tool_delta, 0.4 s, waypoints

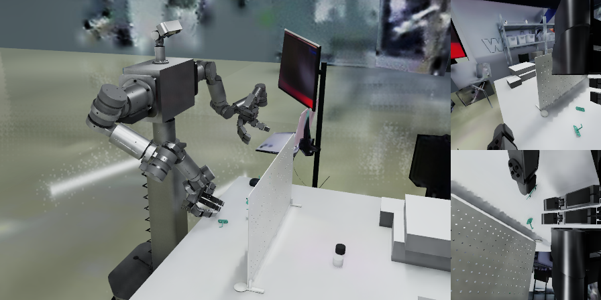R -39 949 1806, 84 49 -23, -38 24 -89, 41, tips -108 -47 145, -120 -89 145, -98 -108 146, -51 -80 42, -35 -101 42. L 196 675 2187, 87 39 -31, -19 -32 -93, 168, tips -105 4 160, -204 187 112, -182 211 113, -47 84 41, -29 104 40. Camera 1015, 0 34 94, 100 0 0

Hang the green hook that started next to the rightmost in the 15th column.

R479509531499499500498t500499499i500500500m500500500r500500499l500500499 Lt500500500i500500500m500500500l500500499
